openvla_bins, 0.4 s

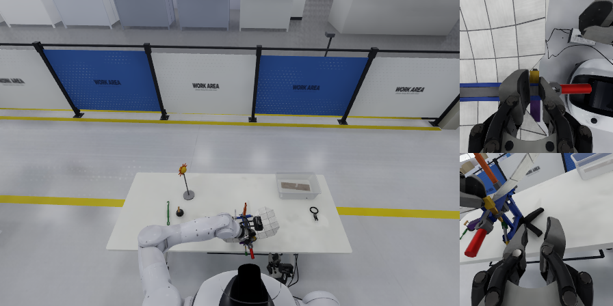R 227 538 1122, -10 -73 68, 91 20 36, 27. L 122 453 1140, 62 48 62, 14 71 -69, 11. Camera 1323, 0 -70 -71

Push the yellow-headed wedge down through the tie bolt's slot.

128 128 128 128 128 128 58 128 132 133 128 128 128 0
